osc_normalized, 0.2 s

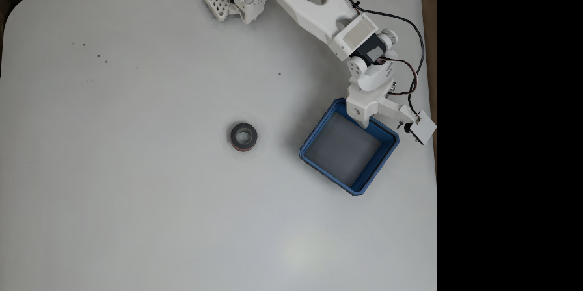R 220 197 80, 30 26 -92, 77 -64 8, 3. Camera 385 -35 723, -19 -1 -98, 3 100 -1

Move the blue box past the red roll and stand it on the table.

[-0.071, 0.049, -0.016, -0.003, 0.011, 0.050, 1.00]
